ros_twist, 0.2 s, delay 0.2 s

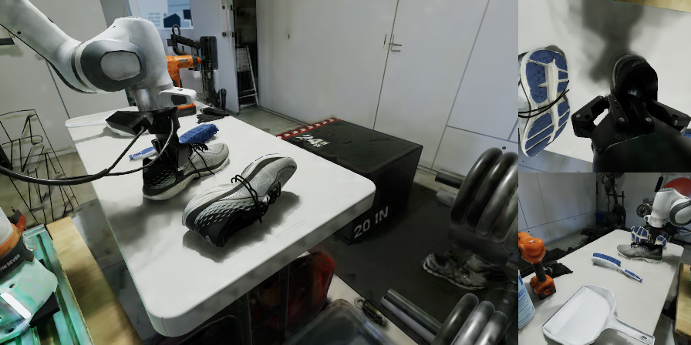R 379 -21 53, 1 -12 -99, -7 99 -12, 22. Camera 134 -600 403, 58 63 -51, 73 -69 -3

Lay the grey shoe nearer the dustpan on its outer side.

twist: {linear: {x: 0.003, y: -0.001, z: 0.094}, angular: {x: 0.00, y: 0.00, z: 0.00}}
gripper: {position: 0.000}
